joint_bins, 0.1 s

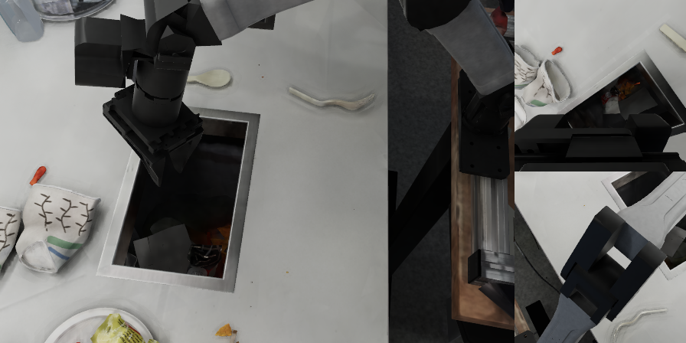R joints 20 131 114 -56 -2 55, 449 207 58, 26 13 -96, -54 -80 -26, 34. Camera 273 495 650, 8 -46 -88, -98 -18 0

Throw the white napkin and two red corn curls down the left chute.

129 111 110 129 128 129 116
